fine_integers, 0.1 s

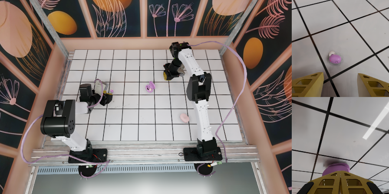R 449 -137 79, -14 36 -92, -94 -34 1, 0. L 365 229 46, 67 -46 -58, -52 -85 8, 37. Camera -164 1 953, 48 -1 -88, -2 -100 0
44914,-13720,7898,-23578,16617,4866,0,36547,22905,4638,24619,-6335,12238,3750

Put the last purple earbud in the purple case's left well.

44939,-13718,7923,-23576,16612,4846,0,37687,23568,5349,23978,-7198,13549,3790
